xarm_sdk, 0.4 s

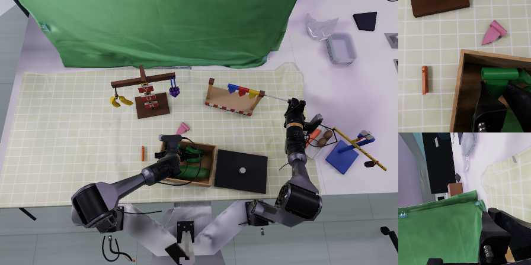R 416 -450 184, 90 -26 -34, -32 10 -94, 17. L 245 39 75, 40 -3 -92, -5 -100 1, 29. Camera 22 1 1045, 30 -7 -95, -4 -100 6
right.set_servo_cartesian([416.3, -450.1, 184.0, -109.6, 0.6, -106.4])
right.set_gripper_position(145)
left.set_servo_cartesian([245.5, 38.9, 74.8, 179.5, -23.3, -2.7])
left.set_gripper_position(253)

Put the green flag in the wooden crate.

right.set_servo_cartesian([416.3, -450.1, 184.0, -109.7, 0.6, -106.4])
right.set_gripper_position(91)
left.set_servo_cartesian([242.7, 37.4, 62.7, 179.4, -22.8, -3.7])
left.set_gripper_position(165)
